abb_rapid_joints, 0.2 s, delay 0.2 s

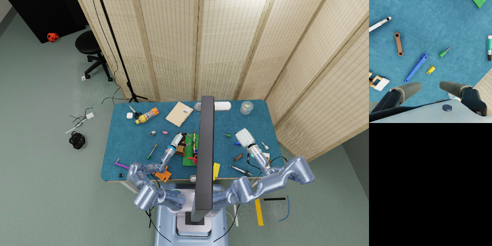R joints 21 -33 10 -124 97 -62 148, 367 -304 270, 33 -4 -94, 80 55 25, 27, tips -6 72 133, -4 122 140, -12 86 85, -30 86 81, -49 91 78. L joints -42 -108 -17 -65 79 53 -33, 434 13 107, -1 -96 -29, 100 -3 8, 34, tips -8 67 135, -6 124 142, 5 86 85, 23 87 81, 41 93 78. Camera -154 43 1403, 49 1 -87, -1 -100 -1
T_ROB_R: MoveAbsJ [20.7,-32.8,10.4,-124.1,96.6,-62.0,148.0], vmax, fine, tool0;
T_ROB_R: g_MoveTo 26.8;
T_ROB_R: Set_thumb [-5.7,71.7,133.2];
T_ROB_R: Set_index [-4.3,122.0,140.4];
T_ROB_R: Set_middle [-12.2,85.8,85.3];
T_ROB_R: Set_ring [-30.1,85.6,80.7];
T_ROB_R: Set_little [-49.1,90.8,77.9];
T_ROB_L: MoveAbsJ [-42.4,-108.2,-17.2,-64.8,79.5,52.8,-33.2], vmax, fine, tool0;
T_ROB_L: g_MoveTo 34.0;
T_ROB_L: Set_thumb [-8.0,66.6,135.0];
T_ROB_L: Set_index [-6.2,123.7,142.4];
T_ROB_L: Set_middle [4.7,85.7,85.4];
T_ROB_L: Set_ring [22.6,86.9,81.1];
T_ROB_L: Set_little [41.1,93.4,78.4];

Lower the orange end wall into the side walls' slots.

T_ROB_R: g_MoveTo 30.0;
T_ROB_R: Set_thumb [-5.7,72.2,133.0];
T_ROB_R: Set_index [-4.3,121.2,140.2];
T_ROB_R: Set_ring [-30.1,85.5,80.8];
T_ROB_L: MoveAbsJ [-42.0,-107.4,-17.1,-65.4,79.8,53.2,-33.7], vmax, fine, tool0;
T_ROB_L: g_MoveTo 41.0;
T_ROB_L: Set_index [-6.2,123.0,142.2];
T_ROB_L: Set_middle [4.7,85.7,85.5];
